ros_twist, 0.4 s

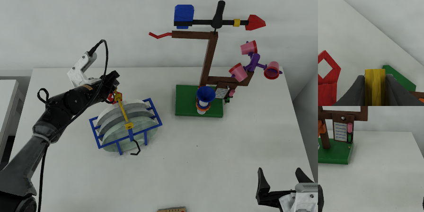R 190 -296 213, 94 -2 -34, -1 -100 2, 87. L 467 143 206, 69 -35 -64, 27 -69 67, 15. Camera -12 5 912, 50 0 -87, 0 -100 0

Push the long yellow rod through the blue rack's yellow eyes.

right_twist: {linear: {x: 0.000, y: 0.000, z: 0.000}, angular: {x: 0.00, y: 0.00, z: 0.00}}
right_gripper: {position: 0.088}
left_twist: {linear: {x: 0.000, y: 0.000, z: 0.001}, angular: {x: 0.00, y: 0.00, z: 0.00}}
left_gripper: {position: 0.000}
